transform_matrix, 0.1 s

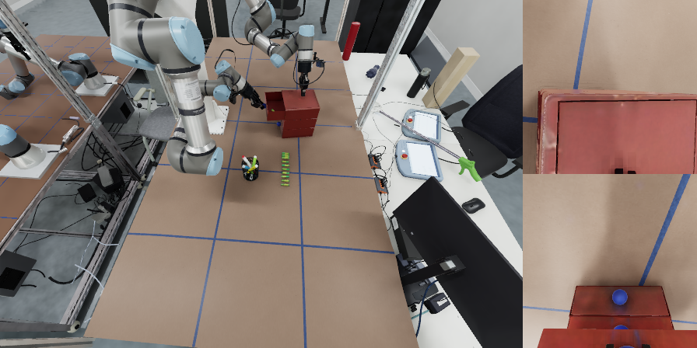R 365 -69 185, 63 10 -77, -15 99 0, 28. L 596 -12 232, 6 -42 -90, 14 -89 43, 8. Camera 431 -1133 1009, -4 58 -82, 100 6 0
right matrix: -0.762 -0.149 0.631 0.365 -0.115 0.989 0.096 -0.069 -0.638 0.000 -0.770 0.185; gripper: 0.028
left matrix: 0.988 0.143 0.062 0.596 0.156 -0.893 -0.423 -0.012 -0.006 0.427 -0.904 0.232; gripper: 0.008

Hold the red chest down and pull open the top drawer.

right matrix: -0.761 -0.151 0.631 0.347 -0.115 0.989 0.098 -0.072 -0.639 0.001 -0.770 0.185; gripper: 0.000
